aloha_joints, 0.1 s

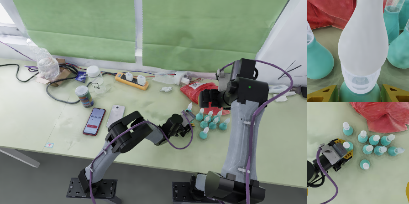R joints -13 77 98 -83 -7 -11, 276 -272 323, 48 2 -88, 0 -100 -2, 93. L joints -53 133 67 42 -2 -1, 346 -225 28, 57 -71 -41, -78 -63 0, 38. Camera -114 -37 871, 57 1 -82, 3 -100 1
[-0.929, 2.321, 1.164, 0.735, -0.031, -0.018, 0.41, -0.224, 1.350, 1.719, -1.455, -0.122, -0.189, 1.00]

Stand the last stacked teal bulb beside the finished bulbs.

[-0.951, 2.346, 1.180, 0.744, -0.010, -0.010, 0.38, -0.224, 1.350, 1.719, -1.455, -0.122, -0.189, 1.00]
